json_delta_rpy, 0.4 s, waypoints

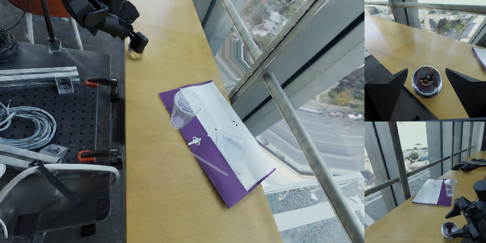R 428 336 94, 69 54 -48, 61 -79 -1, 81. Camera 347 -320 518, 37 50 -79, 93 -16 33

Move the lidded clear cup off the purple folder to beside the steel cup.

{"arm": {"position": {"x": -10.3, "y": -8.4, "z": 29.1}, "rotation": {"roll": -0.1, "pitch": -0.1, "yaw": 0.0}, "grip": 1.00}}
